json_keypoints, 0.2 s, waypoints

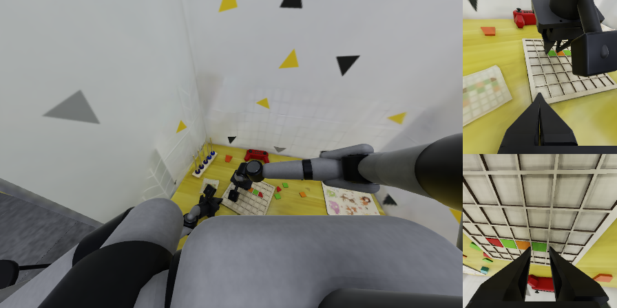R 414 -10 24, 15 -23 -96, 50 86 -13, 32. L 336 112 21, 58 -65 -49, -68 -72 15, 0. Base. Camera 63 61 626, 69 0 -72, 0 -100 0
{"right": {"points": [396.1, 18.1, 139.6, 401.3, -32.0, 27.6, 427.1, 12.5, 21.0]}, "left": {"points": [266.0, 190.1, 79.1, 329.3, 104.9, 22.2, 342.9, 119.4, 19.2]}, "base": [0.0, 0.0, 0.000]}

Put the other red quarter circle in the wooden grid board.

{"right": {"points": [395.8, 19.2, 141.5, 401.0, -30.4, 29.4, 426.7, 14.0, 22.8]}, "left": {"points": [265.1, 190.2, 78.5, 328.1, 105.7, 20.4, 341.6, 120.1, 17.4]}, "base": [-0.3, 0.0, 0.000]}
